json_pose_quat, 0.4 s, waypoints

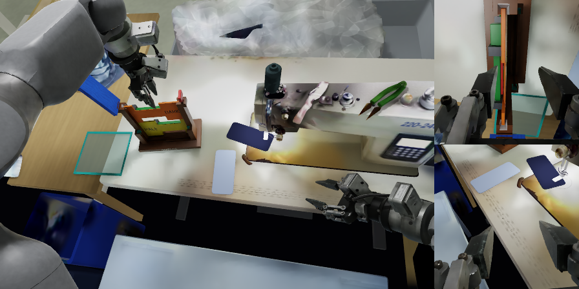R 378 -107 154, 40 68 -61, 86 -51 0, 51. L 604 316 243, 1 0 -100, -100 -7 -1, 43. Camera 154 -2 870, 44 18 -88, 8 -98 -16
{"right": {"position": [0.378, -0.107, 0.154], "rotation": [0.218, -0.782, -0.442, -0.381], "gripper": 0.051}, "left": {"position": [0.604, 0.316, 0.243], "rotation": [0.000, -0.733, 0.681, -0.003], "gripper": 0.043}}

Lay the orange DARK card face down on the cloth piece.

{"right": {"gripper": 0.050}, "left": {"position": [0.630, 0.315, 0.203], "rotation": [0.002, -0.734, 0.679, -0.003], "gripper": 0.044}}
